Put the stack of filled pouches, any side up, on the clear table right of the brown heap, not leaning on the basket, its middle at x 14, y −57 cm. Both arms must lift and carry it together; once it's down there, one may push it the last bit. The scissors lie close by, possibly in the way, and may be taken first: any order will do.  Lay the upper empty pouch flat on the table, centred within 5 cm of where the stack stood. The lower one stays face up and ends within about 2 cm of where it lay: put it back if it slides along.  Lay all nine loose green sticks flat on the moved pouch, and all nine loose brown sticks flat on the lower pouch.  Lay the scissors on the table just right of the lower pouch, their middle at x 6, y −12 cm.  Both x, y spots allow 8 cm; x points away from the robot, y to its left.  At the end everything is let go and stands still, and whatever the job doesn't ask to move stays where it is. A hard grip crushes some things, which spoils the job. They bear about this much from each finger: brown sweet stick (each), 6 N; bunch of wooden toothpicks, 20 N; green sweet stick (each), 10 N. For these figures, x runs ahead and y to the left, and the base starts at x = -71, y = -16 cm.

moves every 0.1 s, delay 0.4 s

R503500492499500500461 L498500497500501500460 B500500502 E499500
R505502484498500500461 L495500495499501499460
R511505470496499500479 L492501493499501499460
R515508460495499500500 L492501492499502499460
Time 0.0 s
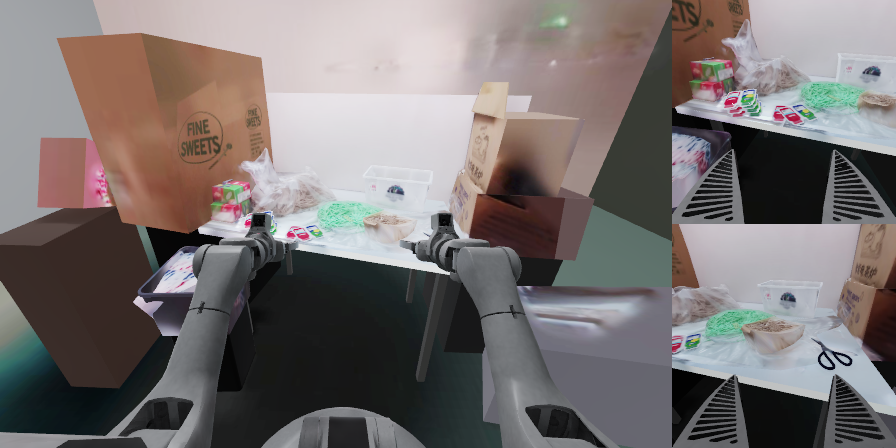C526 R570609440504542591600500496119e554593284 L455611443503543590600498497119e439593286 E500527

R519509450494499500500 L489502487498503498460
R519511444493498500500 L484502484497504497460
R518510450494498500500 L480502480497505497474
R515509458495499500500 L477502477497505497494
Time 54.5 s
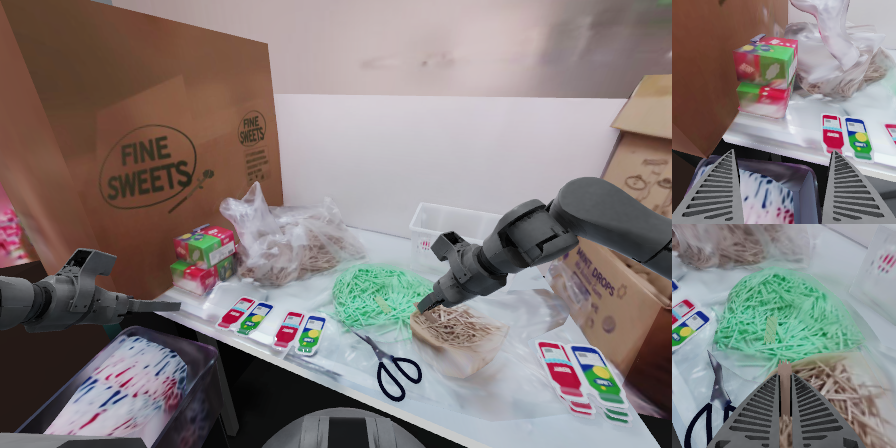C526 R551621380478586546590499544013e617564286 L394617380515567573598500481118e382557235 E500527

R437503512503495500500
R437507510502494500500
R435512506501494501500
R435514504501494501500e460497521
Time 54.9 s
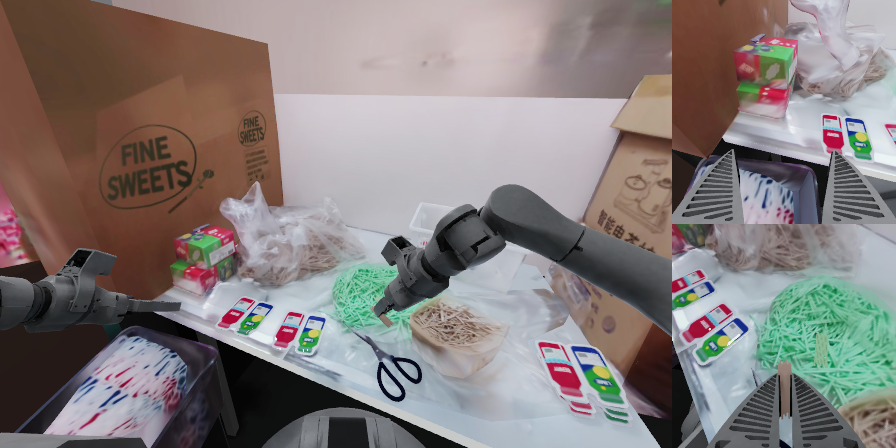C526 R524625380473586543585501552013e604568298 L394617380515567573598500481118e382557235 E500527

R434514503501493500500e459493521
R444506511502495500500
R450507507501495500500
R467511503501497500500
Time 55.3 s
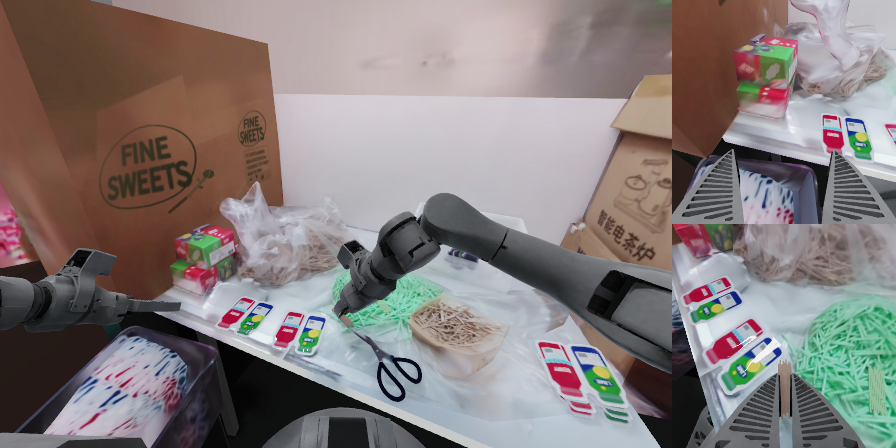C526 R499633382470586540581501559013e588569307 L394617380515567573598500481118e382557235 E500527

R481512503
R493515503
R498518500
R501515500
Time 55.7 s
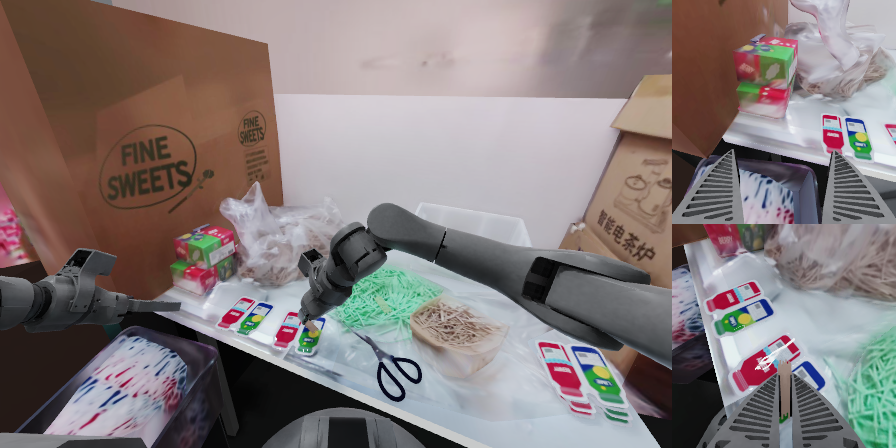C526 R480636385467586540577500564013e576569312 L394617380515567573598500481118e382557235 E500527

R501511501
R501506502500499500511
R501503501500499500511
R503501502501500499508
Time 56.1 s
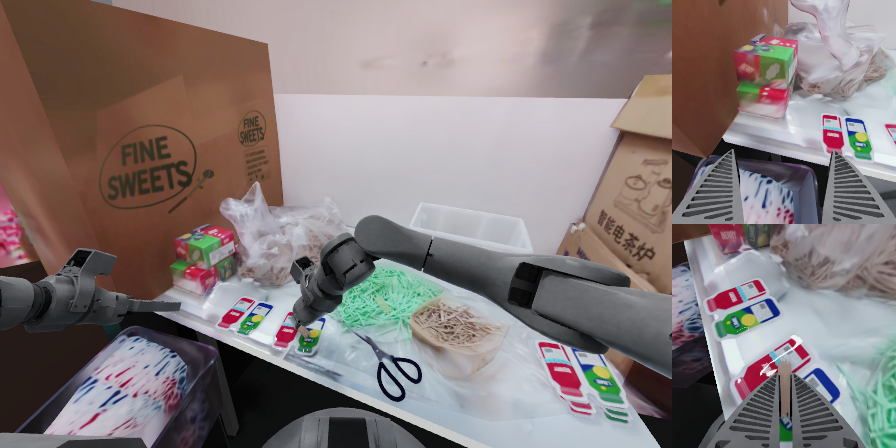C526 R478642385467585540577500564013e573570311 L394617380515567573598500481118e382557235 E500527

R503501503
R502501502
R502501501
R502501501
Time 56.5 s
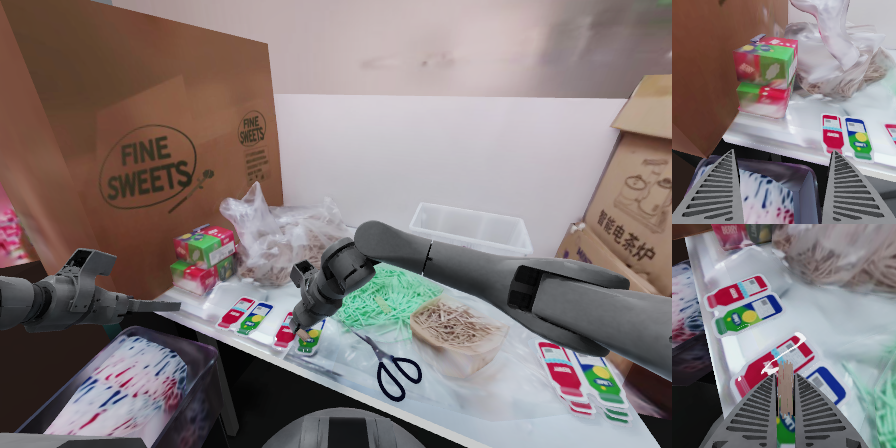C526 R478643385466585539576500565023e573570311 L394617380515567573598500481118e382557235 E500527

R501501501
R502501502
R502501502
R502501501
R502501501
R502501501
R502501501
R501501501
R501501501
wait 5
R500498500
R500496500
R500489500
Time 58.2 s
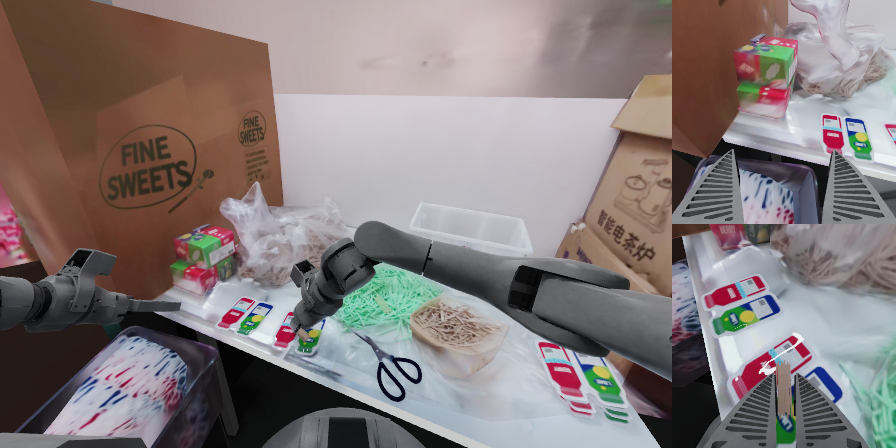C526 R478643385467585540576499565023e573570311 L394617380515567573598500481118e382557235 E500527

R499483499
R503475502500500501540
R509471504500501501540
R526477511500503501539
R539485515500504500521
R551490518500505500511
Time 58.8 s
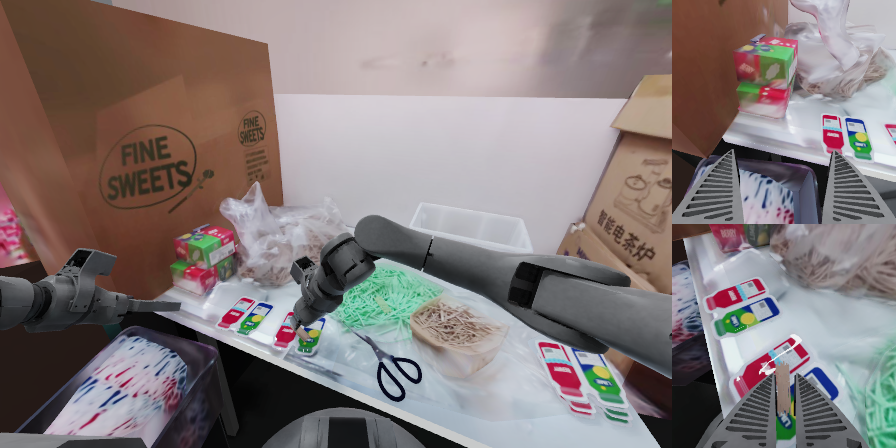C526 R479639385467586540576499565040e574569312 L394617380515567573598500481118e382557235 E500527

R555489519500505501500e540488495
R559490520500506501500e541486493
R559488522501506501500
R558488521501506501500
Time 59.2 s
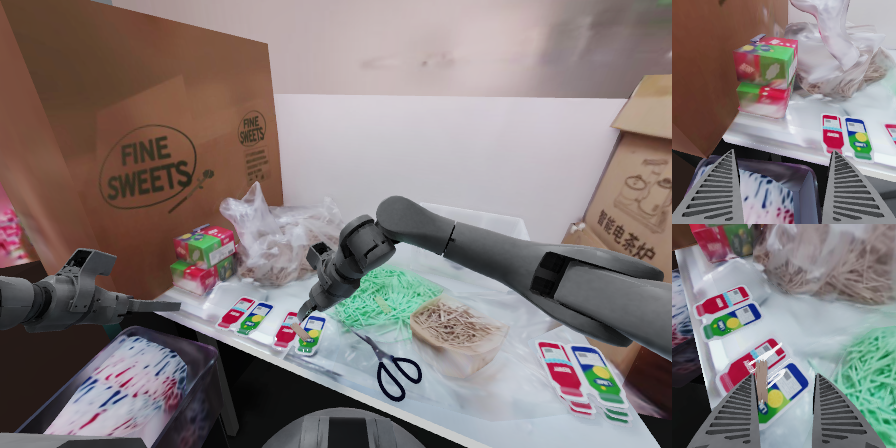C526 R493632390469585542579499561078e583566311 L394617380515567573598500481118e382557235 E500527

R560488523501506500500
R554489520501506500500
R549490519501505500500
R534492513501504500500
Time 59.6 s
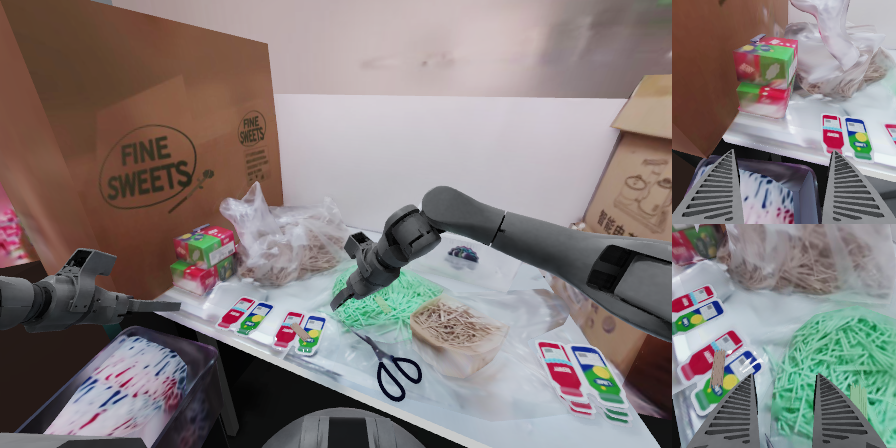C526 R516629397471585544584500555079e597562308 L394617380515567573598500481118e382557235 E500527

R523493509
R510495505
R504495504
R501496502
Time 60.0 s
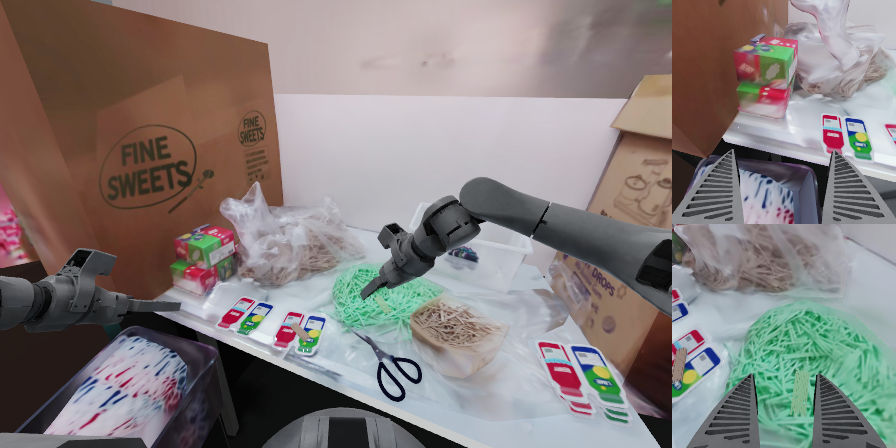C526 R534626403474585547587500549079e605558304 L394617380515567573598500481118e382557235 E500527

R501496502
R500496502
R500496502
R500496502
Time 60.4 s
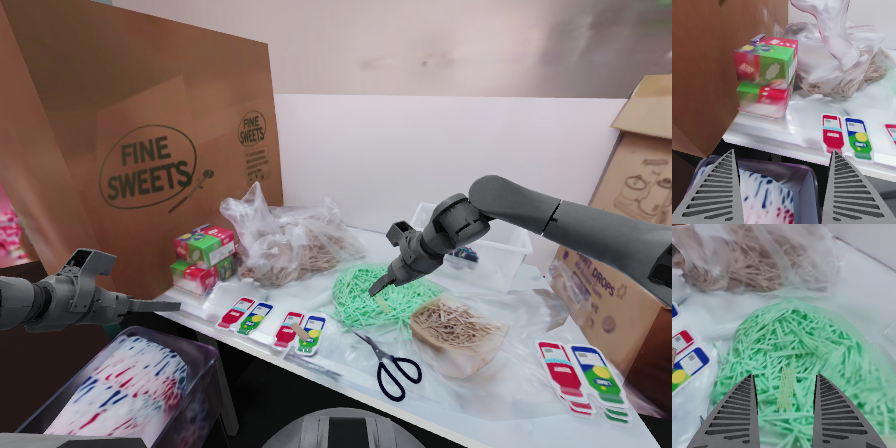C526 R537626403474585547588500548079e606557304 L394617380515567573598500481118e382557235 E500527

R500496502
R500496502
R500496502
R500497501
R500498501
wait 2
R499506500500503500460
R499512501500506500460
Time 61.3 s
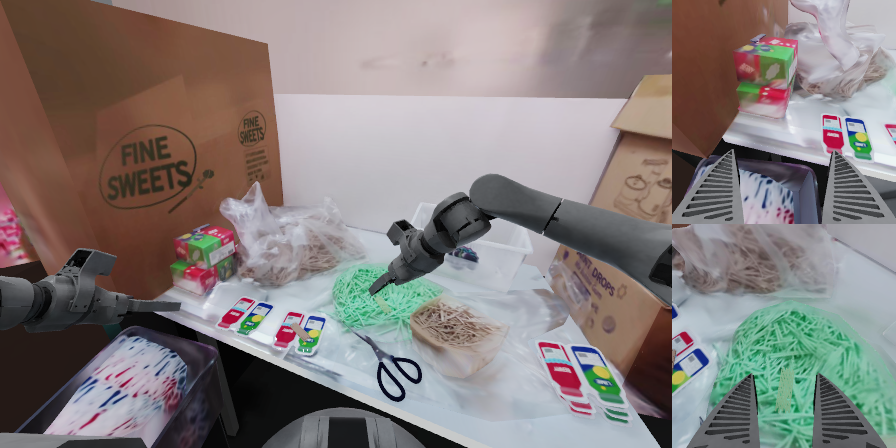C526 R537625404474584547588500548079e606558304 L394617380515567573598500481118e382557235 E500527

R496522498499510501472
R496528498499512501500
R495525497498508501500
R495519496498503501500
R497515496
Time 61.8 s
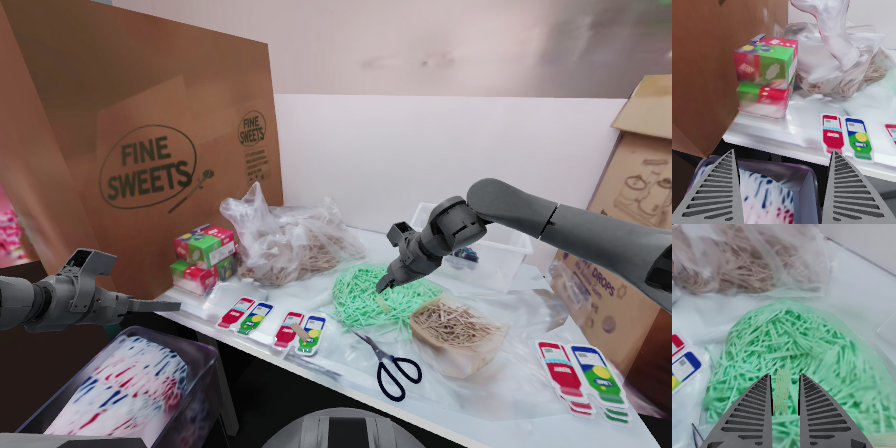C526 R538629405479584550591498541034e605560303 L394617380515567573598500481118e382557235 E500527

R499514497
R499511498
R499508498
R499507498
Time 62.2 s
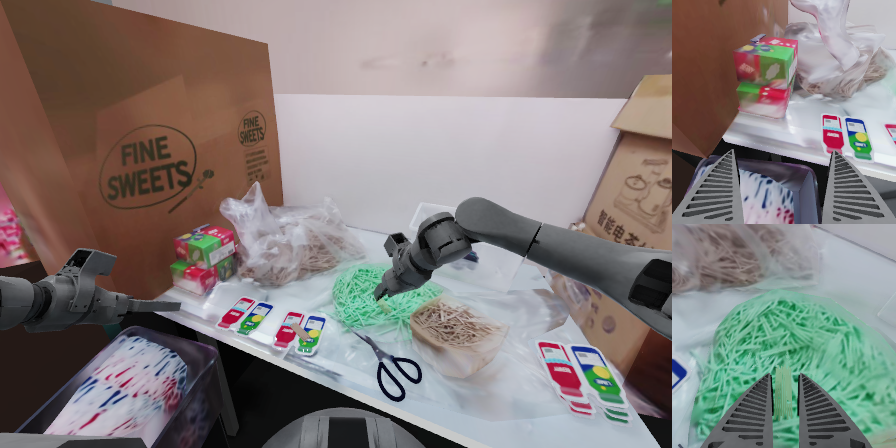C526 R537636405482584551594499534034e603564302 L394617380515567573598500481118e382557235 E500527

R499507498
R499506498500500500491
R499504498500500500492
R500504498
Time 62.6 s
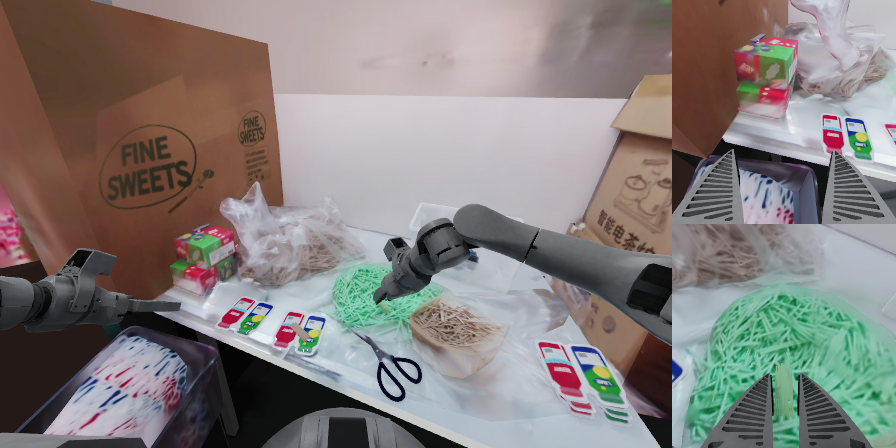C526 R537638405482584551594499534034e602565302 L394617380515567573598500481118e382557235 E500527

R501504498
R501504498
R501504498
R501504498499500500493
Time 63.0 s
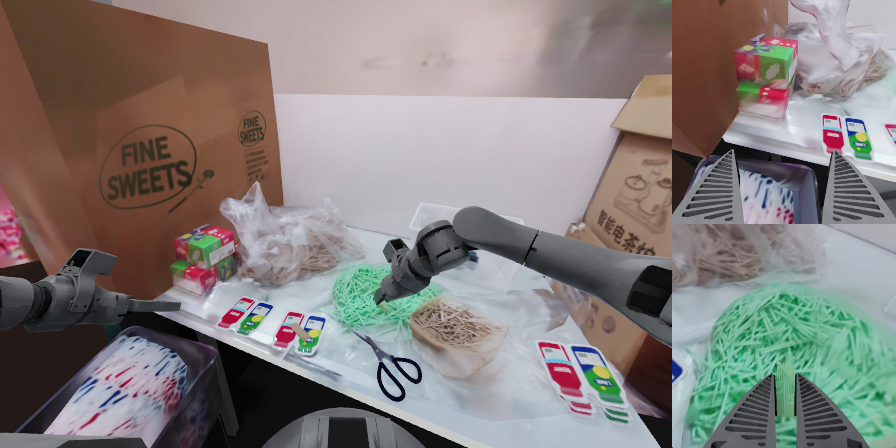C526 R537639405482584551594500534025e602565302 L394617380515567573598500481118e382557235 E500527

R501504498499500500493
R501504498
R500504497
R500504497
R500503497
R500503497500500500493
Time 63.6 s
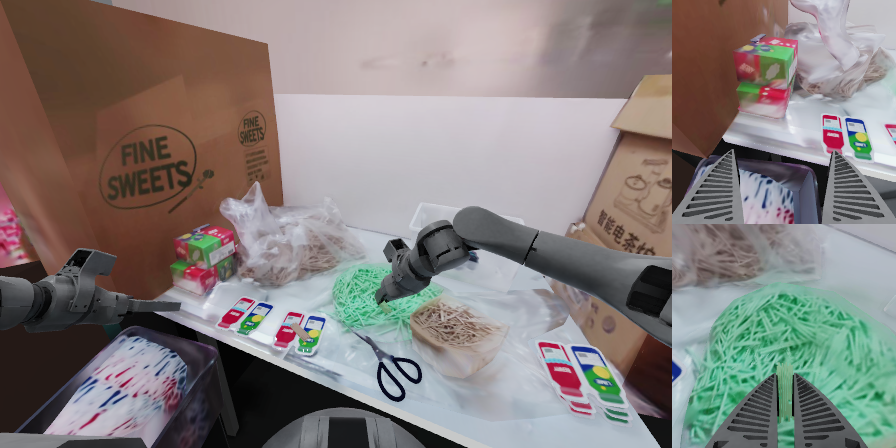C526 R537639405482584551594500534019e602565301 L394617380515567573598500481118e382557235 E500527

R500504497500500500493
R500504498
R500503498
R500503498
R500503498
R500504498
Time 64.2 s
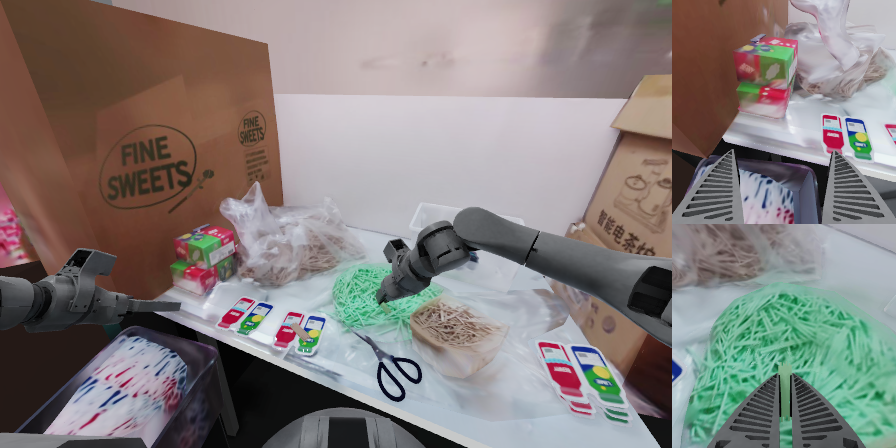C526 R537639405482584551594500534013e603565301 L394617380515567573598500481118e382557235 E500527

R500504498
R500503498
R500502498
R500501498
R500501498
R500500498
R499500497
R499498497
R498497497
R498492498
R498489499
R499480499
R499473499
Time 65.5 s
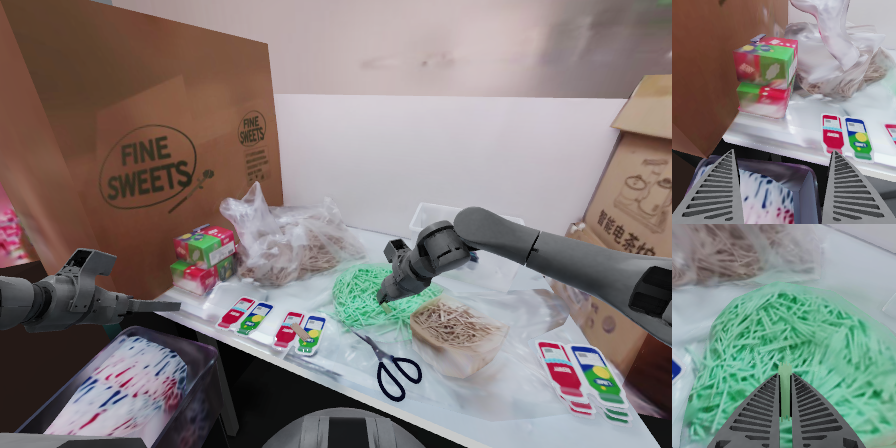C526 R537638405482584551594499534013e603565301 L394617380515567573598500481118e382557235 E500527

R499476500
R499482499
R498491498
R498496499
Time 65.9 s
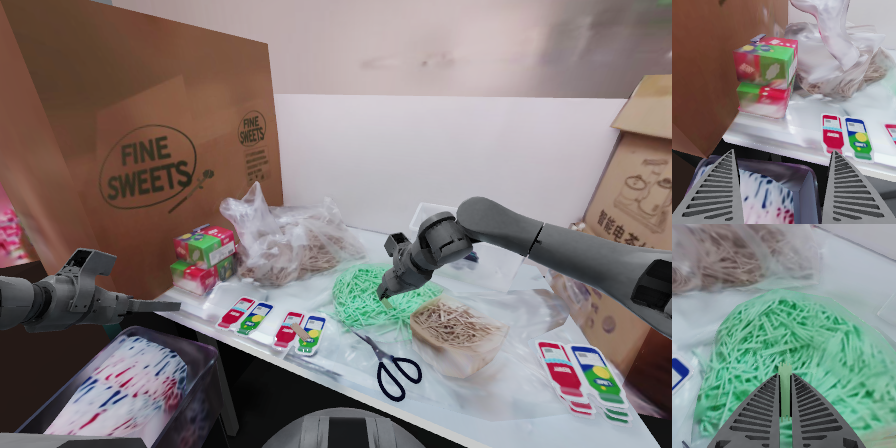C526 R537631404482584551594499534013e603563302 L394617380515567573598500481118e382557235 E500527

R498499498
R498500498
R498500498
R498500498
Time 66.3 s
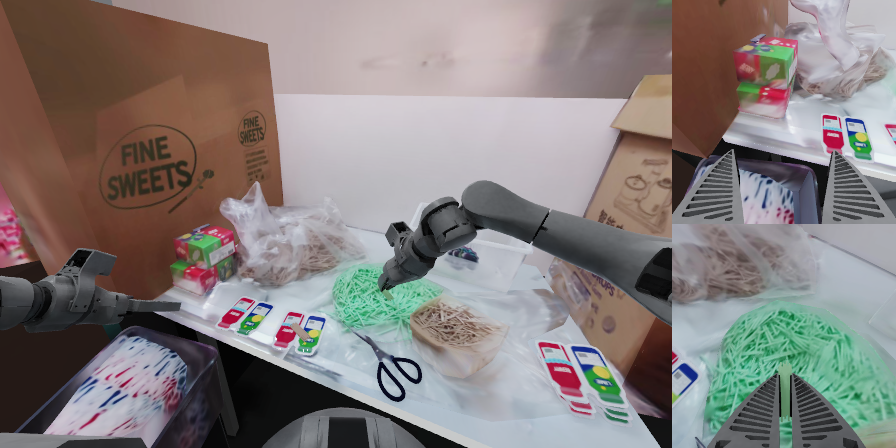C526 R538627405482584551594499534013e604561304 L394617380515567573598500481118e382557235 E500527

R498500498
R498500498
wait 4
R493500499
R486500498500498500500
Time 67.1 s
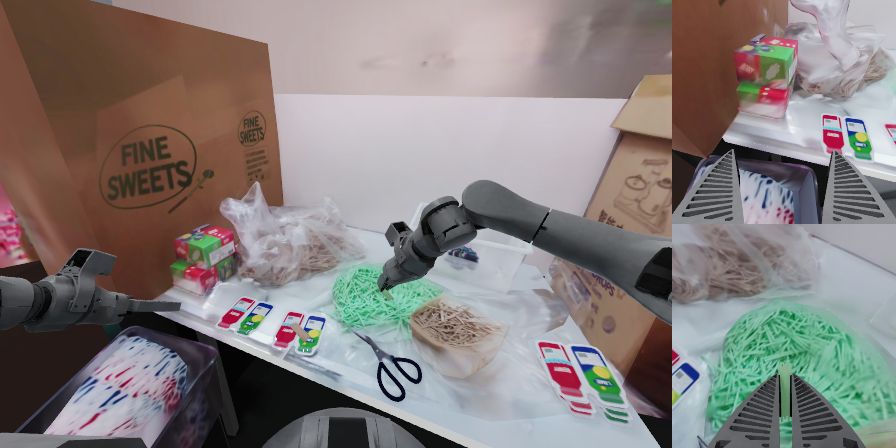C526 R537626404482584551594500534013e603561304 L394617380515567573598500481118e382557235 E500527

R467500497500496500500
R454501496500495500500
R440501494500493500500
R435501494500492500500
R432501494500492500500
R434502496500493500500
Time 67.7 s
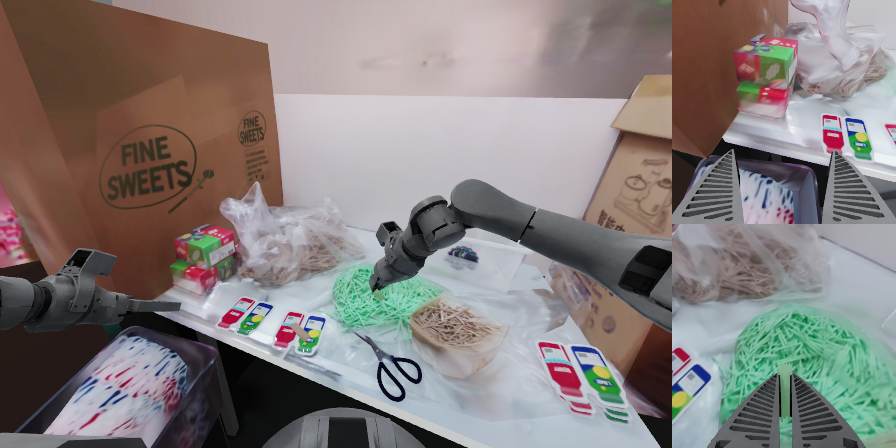C526 R526626404480584550592499538013e597561307 L394617380515567573598500481118e382557235 E500527

R434504495501493500500
R434505495501492500500
R433507495501492500500
R433507496501493500500
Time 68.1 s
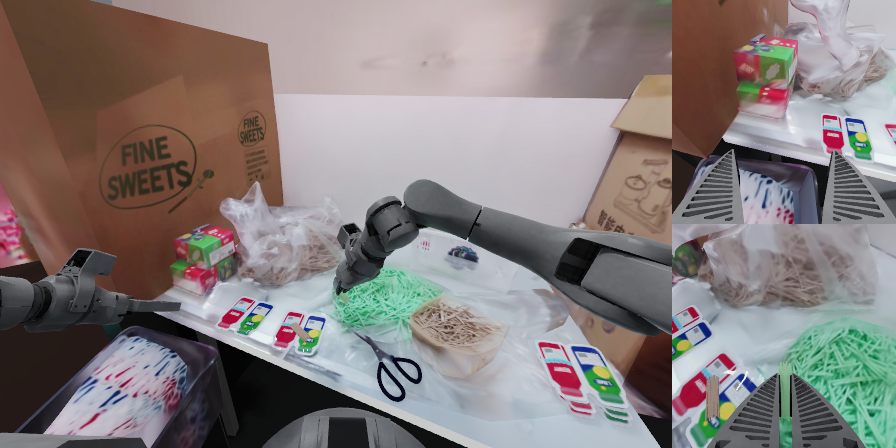C526 R500627402475585546588500547013e582562314 L394617380515567573598500481118e382557235 E500527

R433508495501493500500
R433508495501492500500
R440507495501493500500
R446504497501494500500
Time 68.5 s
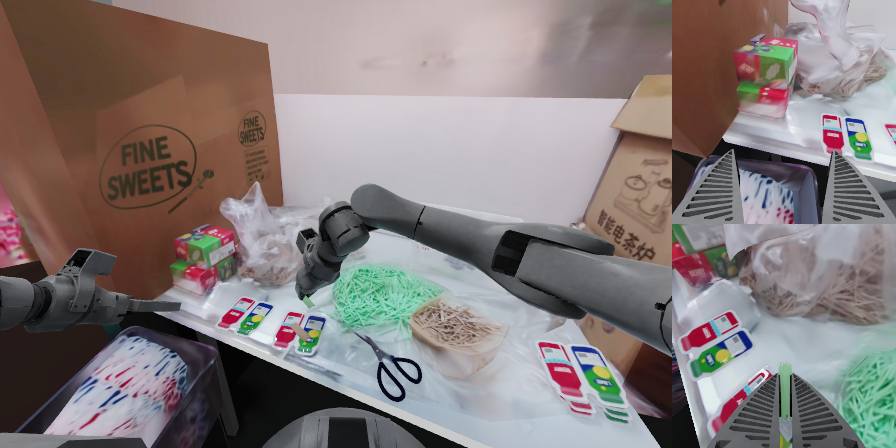C526 R474631400470585544583500556013e562560317 L394617380515567573598500481118e382557235 E500527

R456504498501495500500
R463502499501496500500
R475506500
R482508500
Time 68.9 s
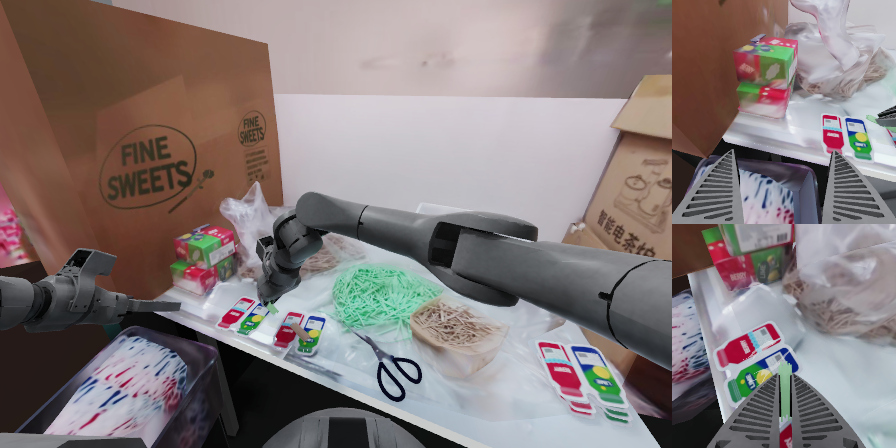C526 R451636399466585540577500564013e541555315 L394617380515567573598500481118e382557235 E500527

R491513501
R496516501
R501515501
R501512501
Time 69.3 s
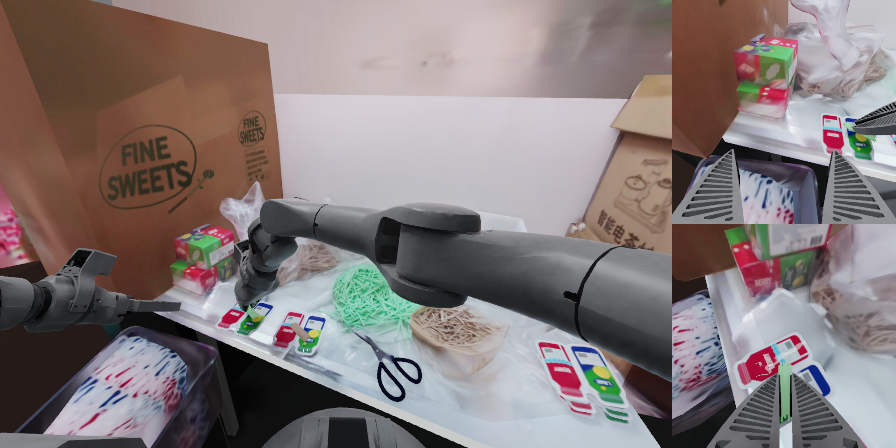C526 R440639398465585539575500567013e526551310 L394617380515567573598500481118e382557235 E500527

R501507502500499499512
R501504501500499499512
R501502502500500499508
R500502502
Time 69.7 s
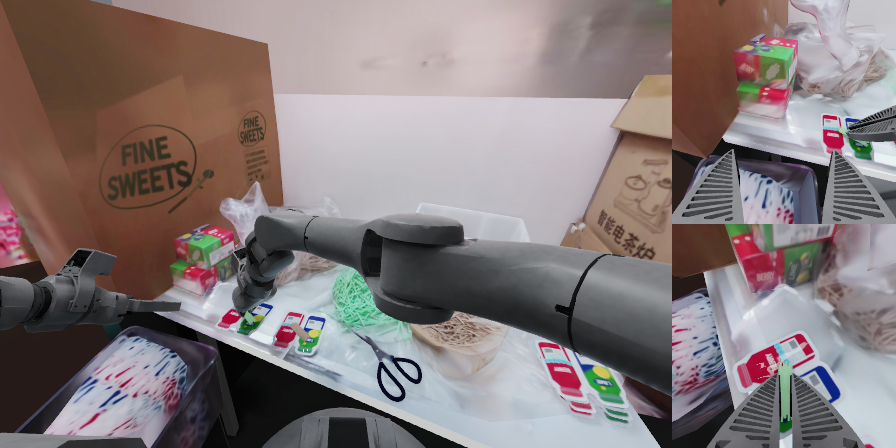C526 R439643398464584540575500567013e522553306 L394617380515567573598500481118e382557235 E500527

R500502502
R500501502
R500501502
R500501502
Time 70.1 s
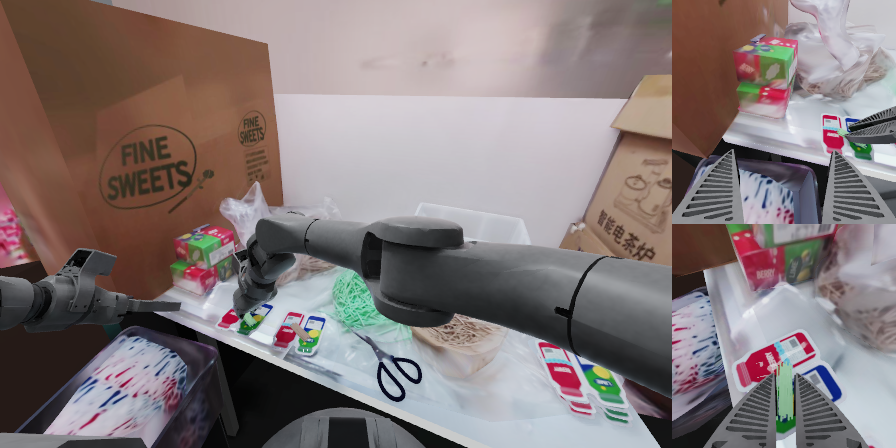C526 R439643398464584540574500567023e522553306 L394617380515567573598500481118e382557235 E500527

hold
hold
hold
hold
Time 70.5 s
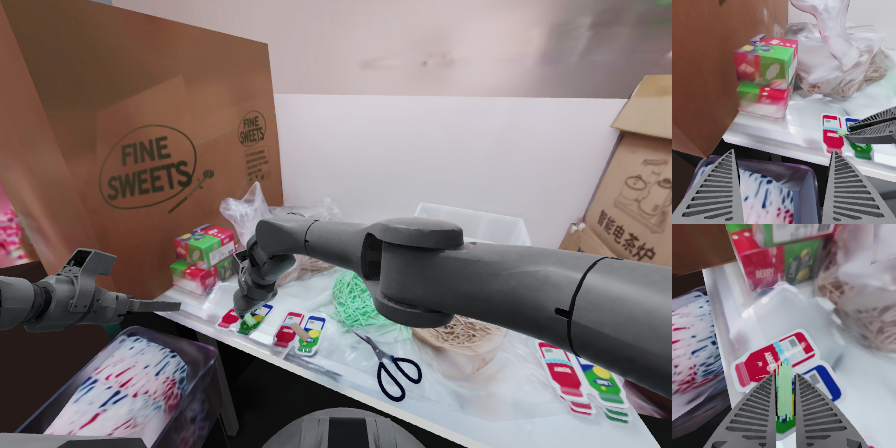C526 R439644398464584540574500567023e522553306 L394617380515567573598500481118e382557235 E500527

R500497500500500500500
R500495500
R501489500
R501482499
R505477497500500500540
R509476496500500500540
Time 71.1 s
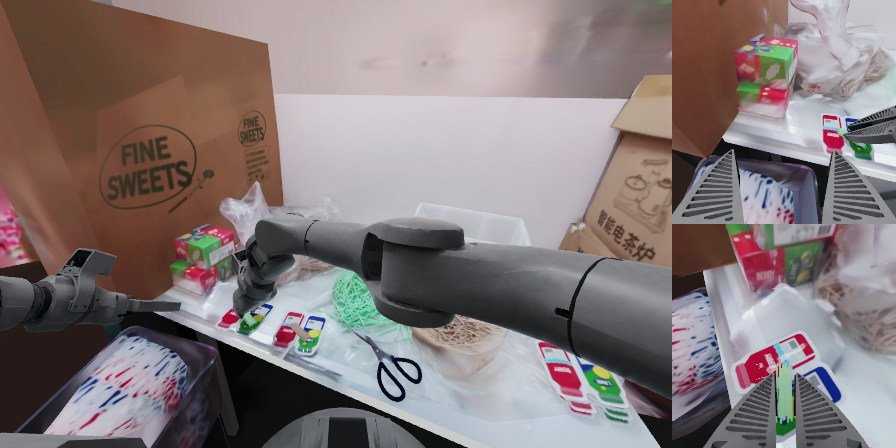C526 R439643399464584541574499567023e524553307 L394617380515567573598500481118e382557235 E500527

R515483492499500500540
R519489487499500500531
R525491481499500500520
R529491478498500499508
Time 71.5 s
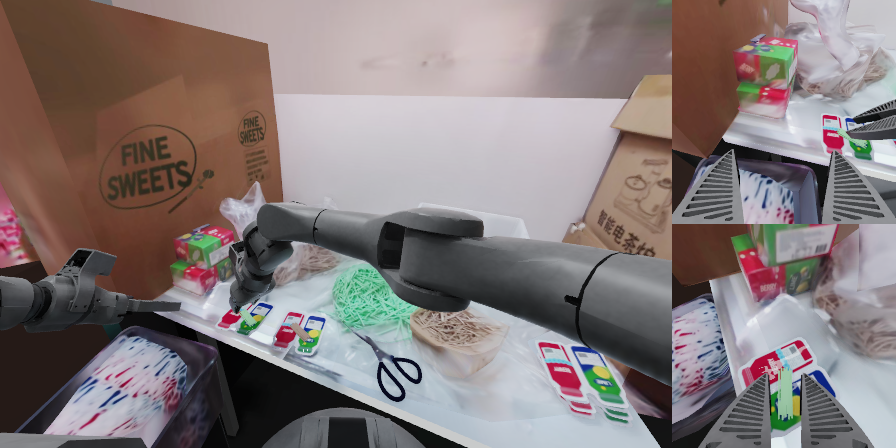C526 R439634398464583542574499567059e531554312 L394617380515567573598500481118e382557235 E500527

R534490475
R537487472
R540487470
R540487470
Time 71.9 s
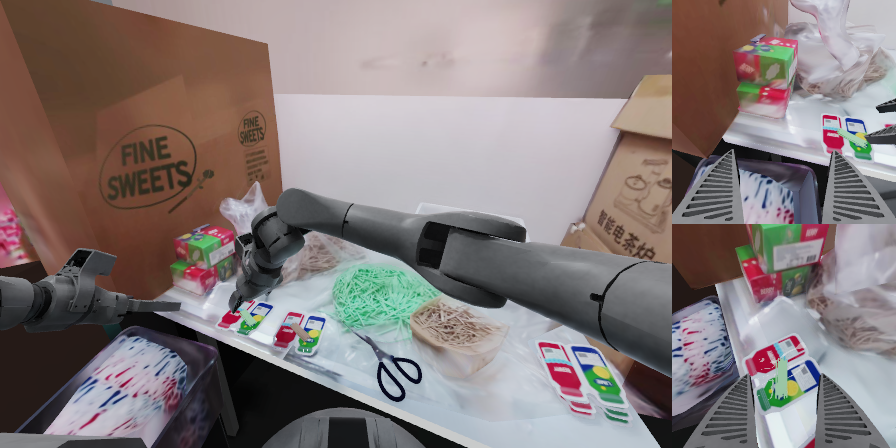C526 R447628392464583542575499566088e545558316 L394617380515567573598500481118e382557235 E500527

R530492477
R520496485e530493504
R510499491e520490505
R504495502
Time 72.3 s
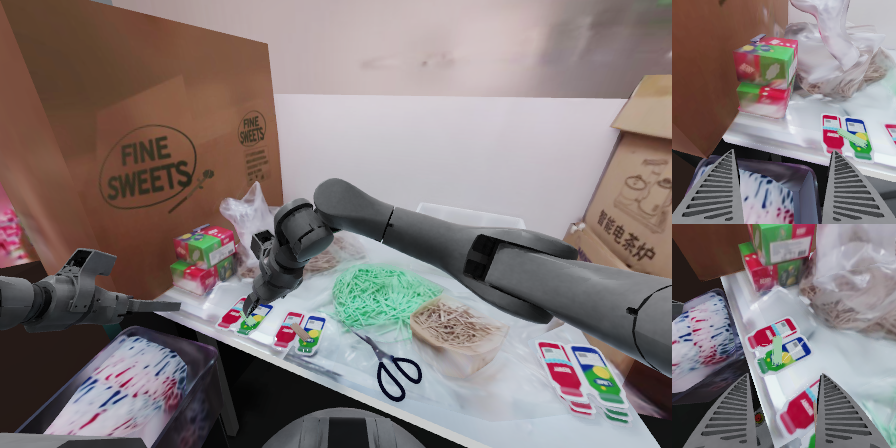C526 R461620380464584541575499566089e560562316 L394617380515567573598500481118e382557235 E500527

hold
R500500497
R500500497
R500500497
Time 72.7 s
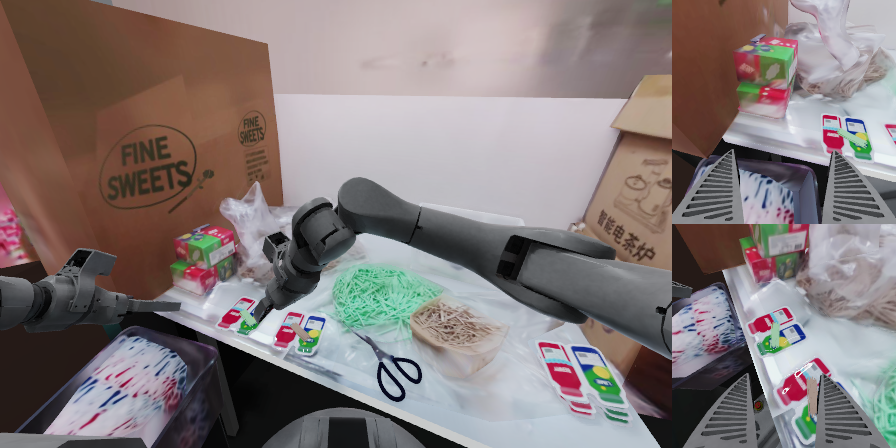C526 R466619377464584541575499567089e568562317 L394617380515567573598500481118e382557235 E500527

R500501498
R500501498
hold
hold
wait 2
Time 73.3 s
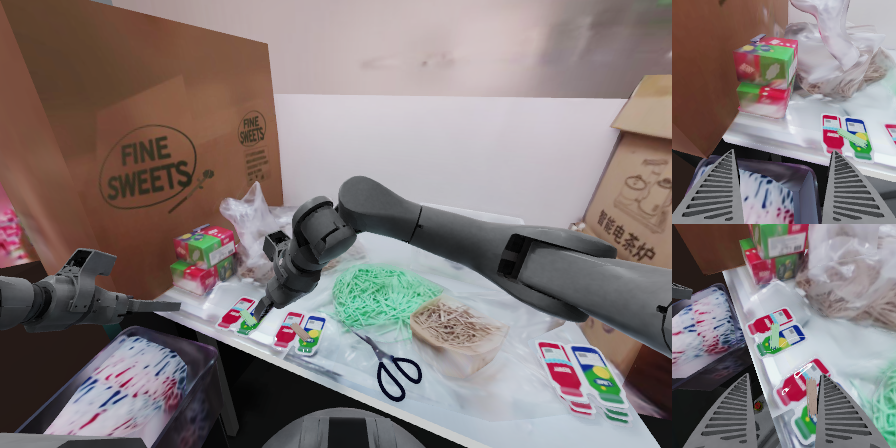C526 R466619377464584541575499567089e568562317 L394617380515567573598500481118e382557235 E500527

hold
hold
hold
hold
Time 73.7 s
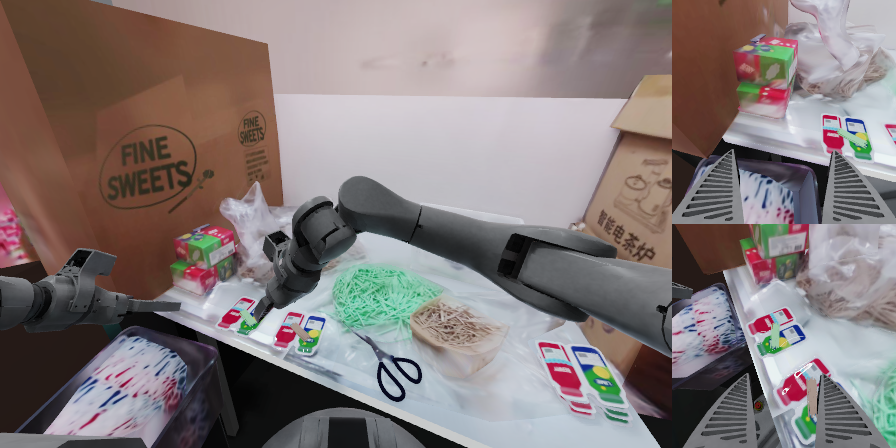C526 R466619377464584541574499567089e569562317 L394617380515567573598500481118e382557235 E500527

hold
hold
hold
hold
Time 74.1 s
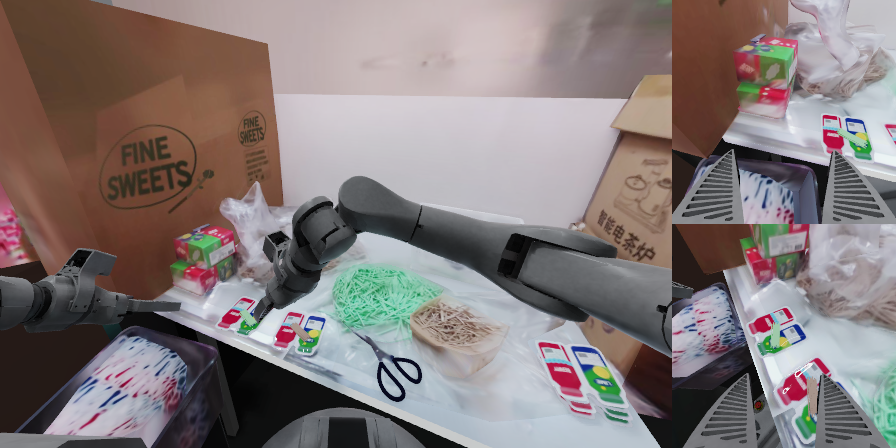C526 R466619376464584541574500567089e569562317 L394617380515567573598500481118e382557235 E500527

hold
hold
hold
hold
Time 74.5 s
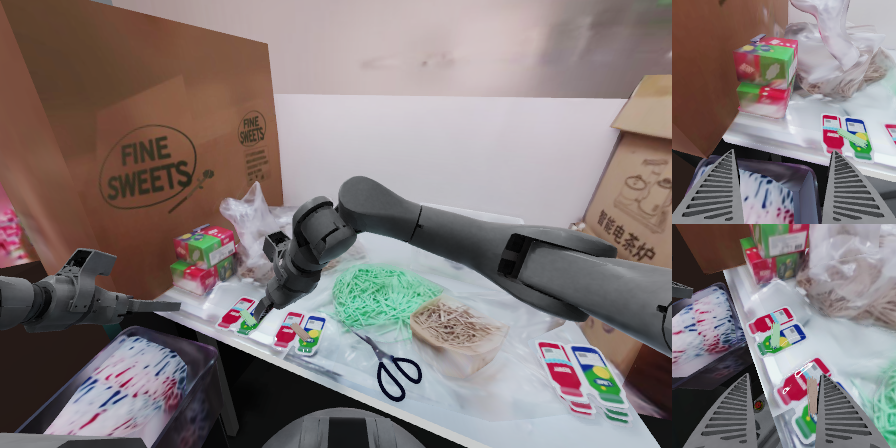C526 R466619376464584540574500567089e569562317 L394617380515567573598500481118e382557235 E500527

done
